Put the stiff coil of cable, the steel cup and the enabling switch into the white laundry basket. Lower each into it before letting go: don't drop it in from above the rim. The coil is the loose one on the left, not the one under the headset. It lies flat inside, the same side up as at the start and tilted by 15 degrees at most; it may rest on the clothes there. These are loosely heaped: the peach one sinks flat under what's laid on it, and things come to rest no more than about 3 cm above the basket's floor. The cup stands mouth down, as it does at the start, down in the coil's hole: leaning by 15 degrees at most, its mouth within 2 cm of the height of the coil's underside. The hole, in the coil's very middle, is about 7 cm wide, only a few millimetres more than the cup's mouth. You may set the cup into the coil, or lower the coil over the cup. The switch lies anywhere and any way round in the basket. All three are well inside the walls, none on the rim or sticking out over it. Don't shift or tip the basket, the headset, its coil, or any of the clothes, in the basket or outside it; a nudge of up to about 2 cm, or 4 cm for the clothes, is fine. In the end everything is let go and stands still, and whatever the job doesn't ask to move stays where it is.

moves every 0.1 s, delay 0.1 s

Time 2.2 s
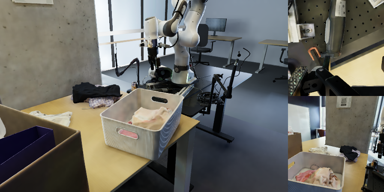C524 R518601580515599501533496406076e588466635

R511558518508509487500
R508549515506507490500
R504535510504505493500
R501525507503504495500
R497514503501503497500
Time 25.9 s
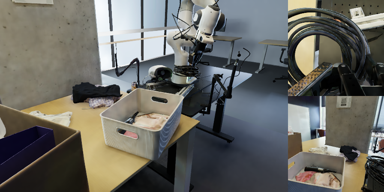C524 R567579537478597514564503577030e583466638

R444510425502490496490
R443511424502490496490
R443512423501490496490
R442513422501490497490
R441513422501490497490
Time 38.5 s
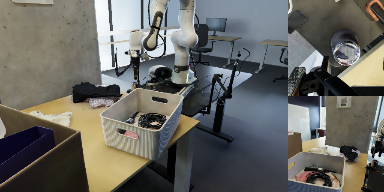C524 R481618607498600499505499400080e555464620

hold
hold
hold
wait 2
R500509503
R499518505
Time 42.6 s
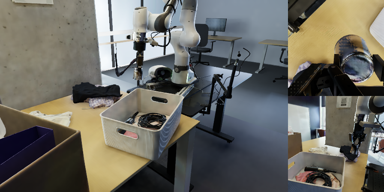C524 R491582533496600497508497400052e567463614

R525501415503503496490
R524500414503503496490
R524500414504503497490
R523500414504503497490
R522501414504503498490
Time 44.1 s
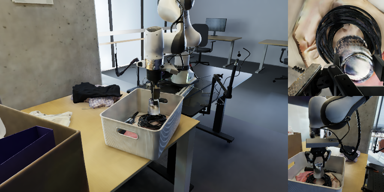C524 R510605469503600498507498400052e545485572

R496498498502502504490
R497496499502501504490
R498497500502501504490
R498498501502501504490
R498498501502502503490
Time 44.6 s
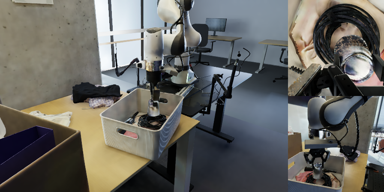C524 R510605468502600498507497400052e545486571

R498498501502502503490
R498498501502502503490
R498499501502502503490
R498499501502502503490
R498499502502501503490
R498499502502501503490
R498499502502501503490
R498499502502501502490
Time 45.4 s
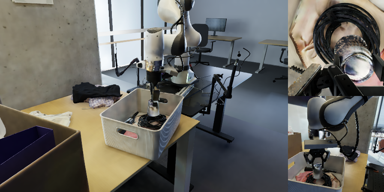C524 R509605468501600498506498400052e545486570

R499498501502501502490
R499498501
R499499502
R499499502
R499499502502501502490
R499499502502501502490
R499499502
R499499502
R499499502
R500499502
R500499502
R500499502
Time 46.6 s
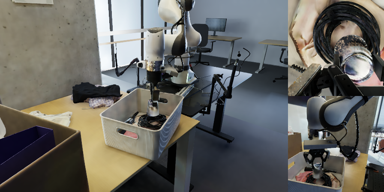C524 R509605468499600498505498400052e546486570

R499499503
R499499503
R500499503
R500499503
R500499503
R503505501
R505511499
R505519499
R504525499
R501526498
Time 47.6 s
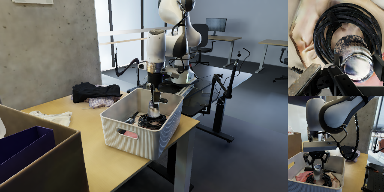C524 R511608468500600500505500400052e546488569

R499524497
R498521496
R498519495
R498518495
R498518495
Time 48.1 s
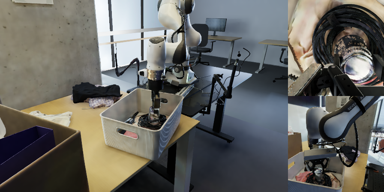C524 R511616469500600501505501400052e545491566

R498518495
R498518496
R499517496
R499516496
R499511495
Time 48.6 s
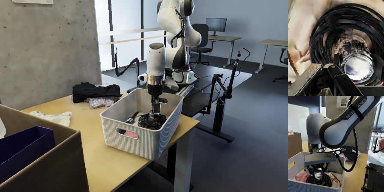C524 R511622469500600501505501400052e544493564

R498507495
R498504495
R498504496
R499504496
R499504497
R499504497
R499504497
R499504497
R499503497
R499503497
R499504498
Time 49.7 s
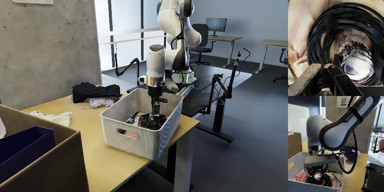C524 R511623468499600500505500400052e544494563

R500503498
R500503499
R500502499499499500515
R500500499499499500515
R500500499500499500515
R500500500500500500509
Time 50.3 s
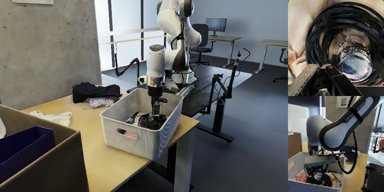C524 R510623467499600499505500400066e544494563

R500491500
R500482500
R500462501
R501445504
R503429508502500499510
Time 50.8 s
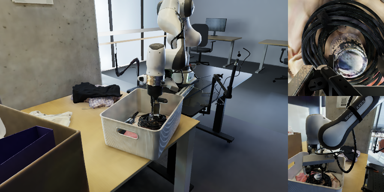C524 R509618465498600498505498400067e545492565

R506420510502499499510
R508426512502499498512
R510436513502499497505
R511454513502499496506
R510467513503499496500
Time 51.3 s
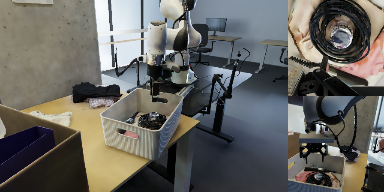C524 R508594465495600497505498400083e548485571

R510481511503499496500
R510489510502498496500
R510493509502498496500
R510494510502499496500
R509494510502499496500
R509494510502499496500
R509494510502499496500
R509494510502499496500
R509494510502499496500
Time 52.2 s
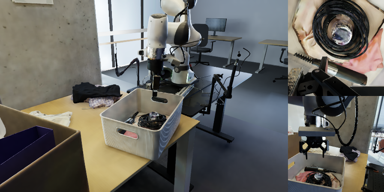C524 R509591465496600498504498400084e549483573

R508494508501498496500
R505494507501498497500
R503496505
R501498504
R501500503
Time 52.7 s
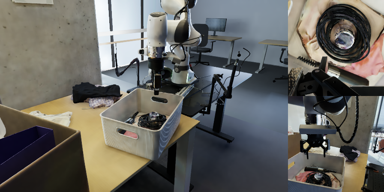C524 R510589467499600500505500400084e550482573

R500500503
R500500503
R500500503
R500500503
R500500503
R500500503
R500500503
R500500502
R500500502
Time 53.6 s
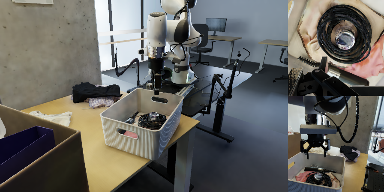C524 R510589467499600500506500400084e550482573

hold
hold
hold
hold
hold
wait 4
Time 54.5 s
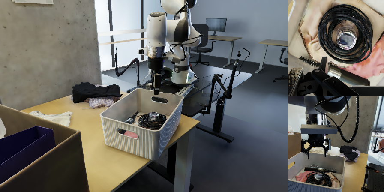C524 R510589468500600500506500400084e550482574

hold
hold
hold
